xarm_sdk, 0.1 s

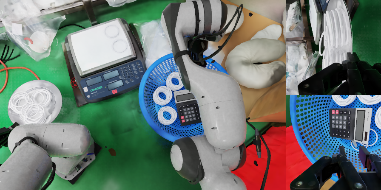R 535 60 260, -30 -38 -88, 61 63 -48, 31. L -86 550 145, 95 5 -31, -31 -1 -95, 3. Camera 124 23 1033, 25 19 -95, 60 -80 0
right.set_servo_cartesian([535.2, 59.8, 259.9, -151.3, 2.4, 137.7])
right.set_gripper_position(301)
left.set_servo_cartesian([-85.6, 550.0, 144.6, -108.3, 0.4, -87.0])
left.set_gripper_position(30)

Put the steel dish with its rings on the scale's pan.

right.set_servo_cartesian([533.7, 60.7, 259.3, -151.0, 2.4, 137.9])
right.set_gripper_position(295)
left.set_servo_cartesian([-86.5, 551.1, 144.6, -108.3, 0.5, -86.9])
left.set_gripper_position(3)
